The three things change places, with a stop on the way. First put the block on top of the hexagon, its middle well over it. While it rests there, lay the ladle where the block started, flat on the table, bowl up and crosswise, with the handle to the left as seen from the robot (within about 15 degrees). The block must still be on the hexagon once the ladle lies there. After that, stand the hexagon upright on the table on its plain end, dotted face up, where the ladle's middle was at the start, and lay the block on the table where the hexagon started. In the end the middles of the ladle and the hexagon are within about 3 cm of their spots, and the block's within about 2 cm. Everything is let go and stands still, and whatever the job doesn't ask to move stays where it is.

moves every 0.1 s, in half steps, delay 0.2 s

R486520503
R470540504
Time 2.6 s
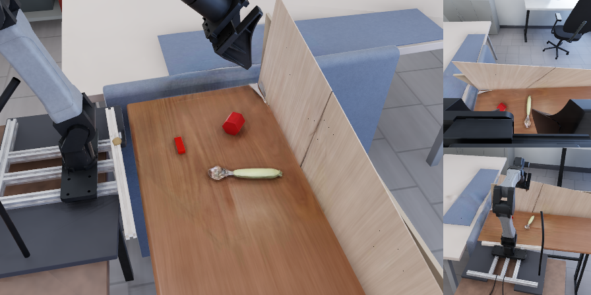C545 R510610426573567515519501402073

R448568504498498506500
R436592507497498512500
R443592506496498514500
R442592503497500512500
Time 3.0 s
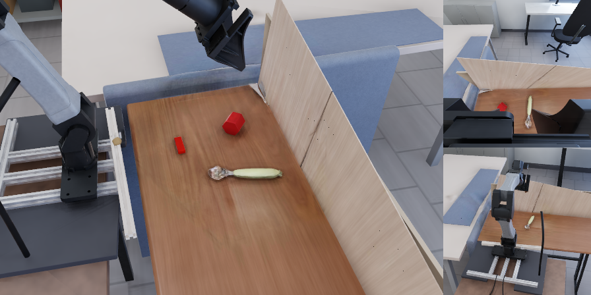C545 R504616427574565517522501402073

R442592503498502510500
R440590502498502510500
R438592502497502512500
R438594502497502512500
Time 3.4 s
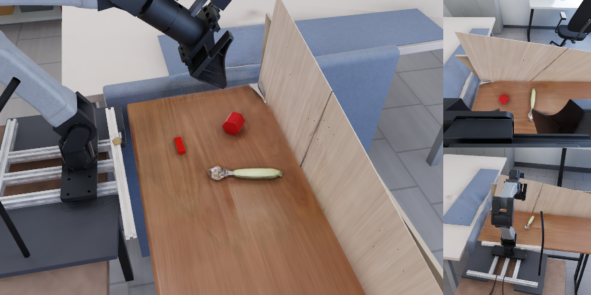C545 R496625428573565518524501403073

R441592501497502512500
R439592500495502511500
R439592500496504509500
R440590498496504509500
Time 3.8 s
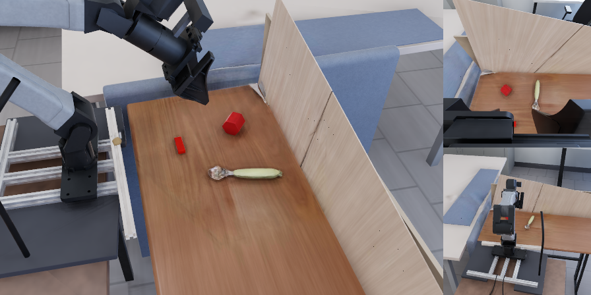C545 R487637430572567520526501403073

R441590494495506511500
R446584494495506511500
R453576493496506509500
R460568491497506507500
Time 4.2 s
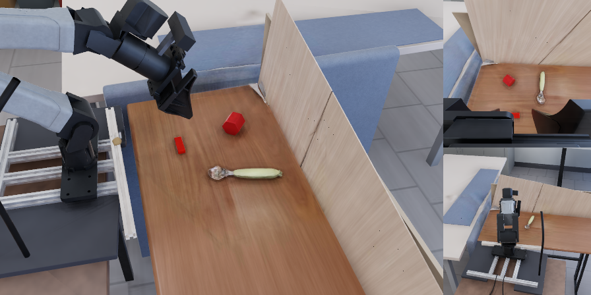C545 R478647431570568520527500404073

R469554491497506507500
R474550491496506509500
R474548491496504509500
R474550491494504508500
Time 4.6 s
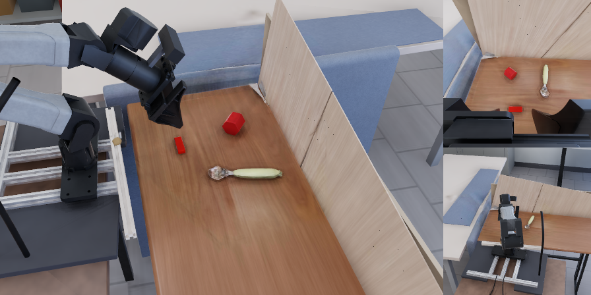C545 R475651431570568520527501404073

R474548491494504508500
R475546492494504508500
R476546490494504508500
R476546490494504508500
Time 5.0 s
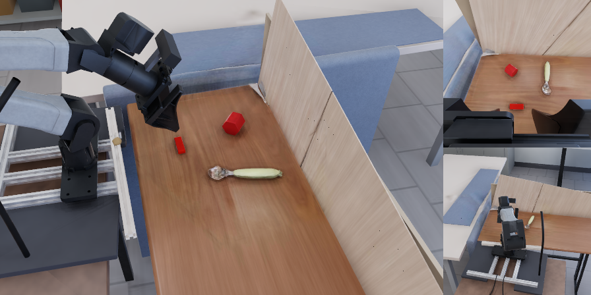C545 R473654432570569520527501404073

R479542489495504507500
R483536488495504507500
R485532489495504507500
R487532490495504507500
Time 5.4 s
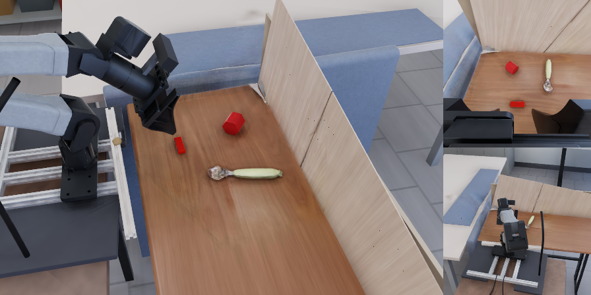C545 R472656432570569520527501404073

R485532489495502507500
R486532487494502508500
R489524491495502507500
R492514494
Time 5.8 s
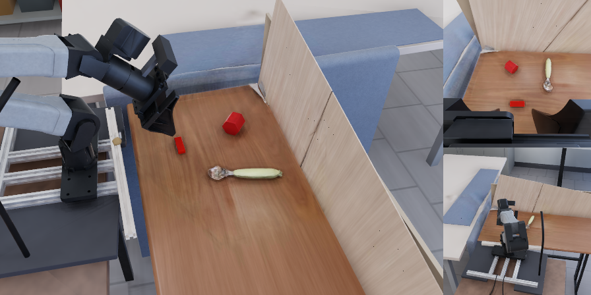C545 R471658431569570519527500404073

R495510496
R497508497
R497504497
hold
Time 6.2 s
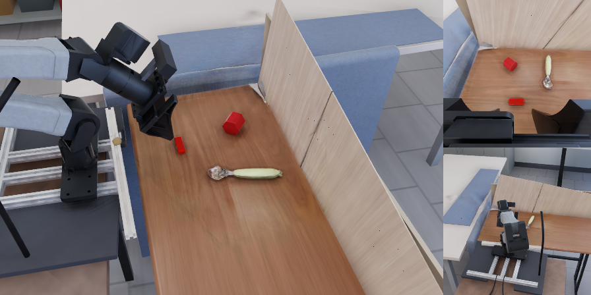C545 R470659430569570518526500403073

hold
R511522500
R521538502
R523546503
R513540501498494506500
R509530504498492504500
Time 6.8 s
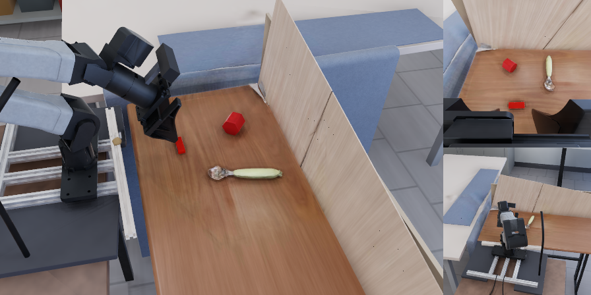C545 R473664431570569517523500403073

R508524506501492503500
R508520508502492501500
R505520504499492502500
R504516506499494502500
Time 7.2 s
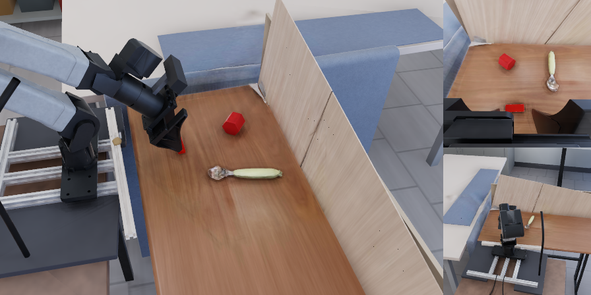C545 R475669431568571516524500403073

R505516504500494500500
R507514505
R505512504
R503506503
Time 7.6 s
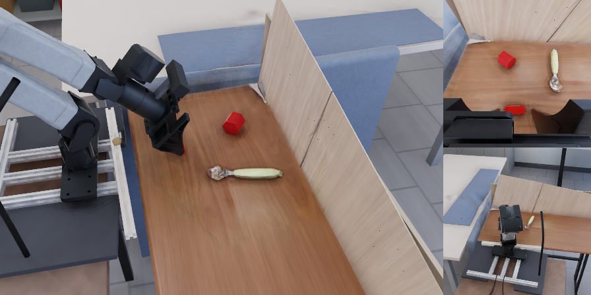C545 R475672431568571517524499403073

R503502503
R505498504
R503498503
R504498506
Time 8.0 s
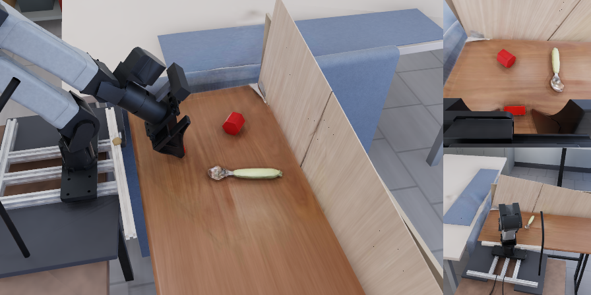C545 R475673431568572517525499403073

R504498506
R502498505
hold
hold
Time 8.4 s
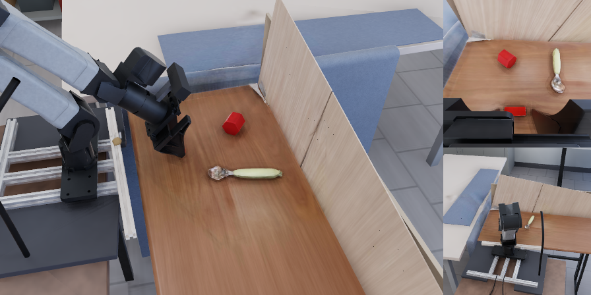C545 R476673431568571518526499403073

hold
hold
R503498499500500500460
R503498499500500500460
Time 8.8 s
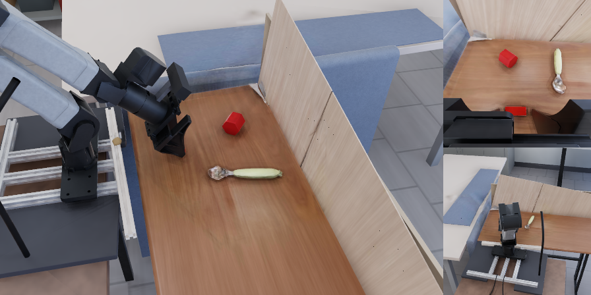C545 R476673431567572518527500404065

R502498501500500500460
R501498503500500500460
R501498503500500500460
R502498501500500500460
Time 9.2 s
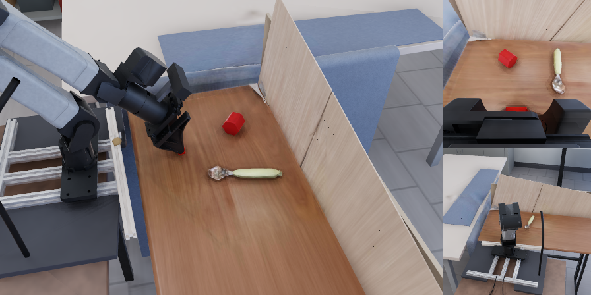C545 R476673431567572518527500404044

R504476502504500495490
R503452503507500488490
R530424517507500490490
R561404535507500490490
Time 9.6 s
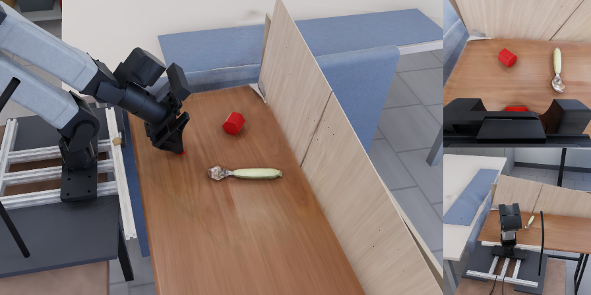C545 R474672430567572518527499404044

R580414546505500493490
R579438543
R566464535
R558468532500500500490
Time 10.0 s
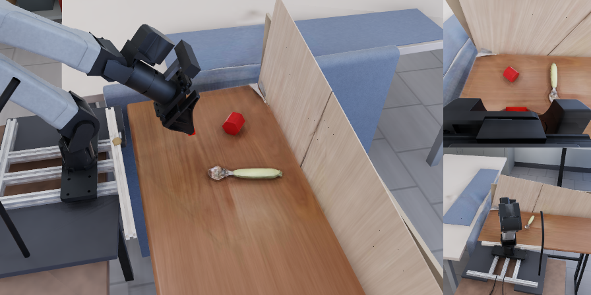C545 R484660436569570520527501404044

R542472523
R540472519
R536476518
R538476519
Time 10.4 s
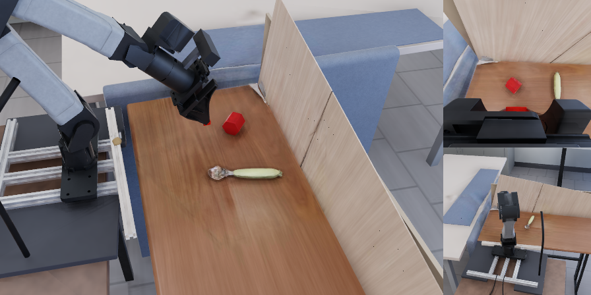C545 R491658440568571519527500404044

R536474518502500496490
R533476514
R529478513
R526480511501500498490
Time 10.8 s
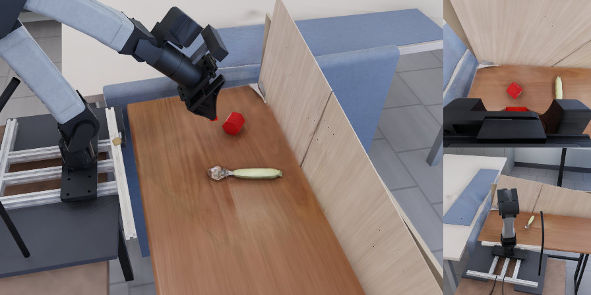C545 R495656442568571519527500404044

R526482511
R526480511
R518484508
R513488506
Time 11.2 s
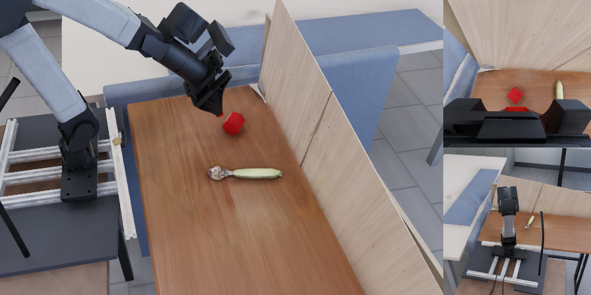C545 R498655444568571519527500404044

R508490501
R508490501
R508490501
R508490501
R507492503
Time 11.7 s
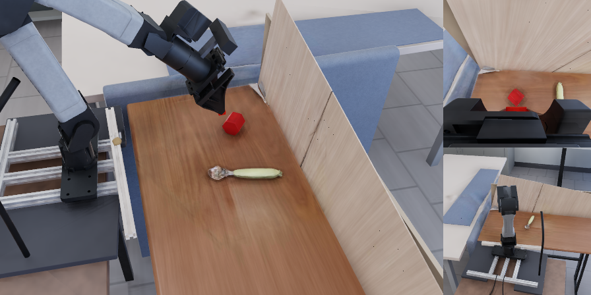C545 R498655444568571519527500404044

R504496502
hold
hold
hold
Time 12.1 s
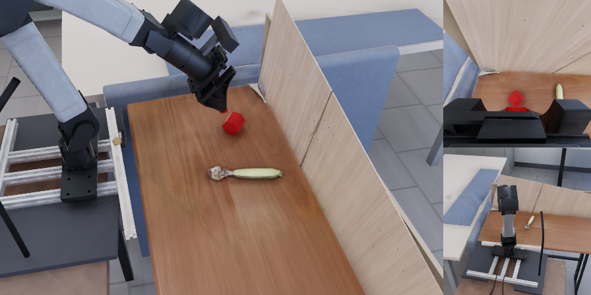C545 R499654445568570519527500404044

hold
R520510504
R535518509
R533516510
R526516509
R526514511
R525516508
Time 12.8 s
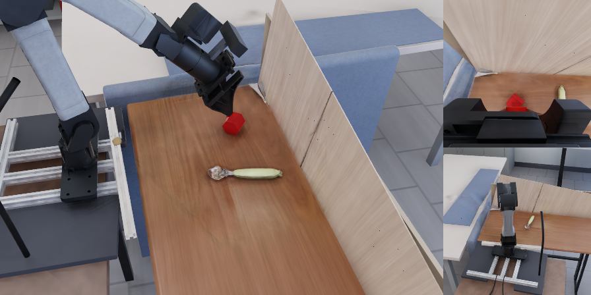C545 R504658446567571519527500404044

R517514505
R511512505
R509510504
R504514502
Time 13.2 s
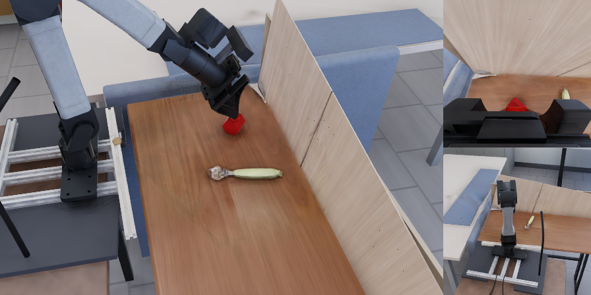C545 R507660446567571519527500404044

R500518500
R494522498
R489522495
R487522494
